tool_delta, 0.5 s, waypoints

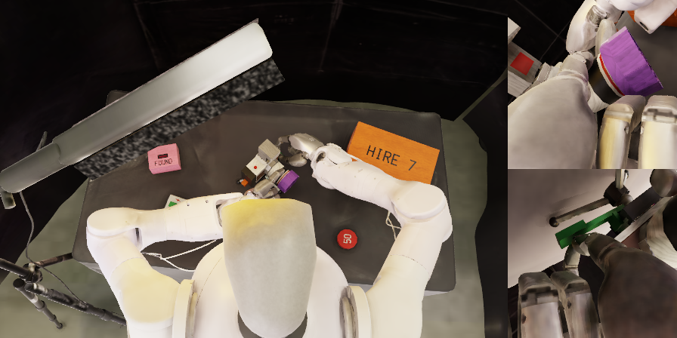R 69 1211 500, -70 71 -5, 3 -4 -100, 0, tips -31 -98 188, -31 -101 188, -18 -80 97, 2 -80 89, 20 -86 80. L 79 1156 400, 81 1 58, -2 100 1, 53, tips -45 73 198, -44 139 199, -16 78 99, 5 79 94, 23 83 83. Camera 1272, -1 94 34, 100 1 0

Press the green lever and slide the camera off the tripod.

R505499503500504500500i500499500 L500500500500500500490t500499500i500500500
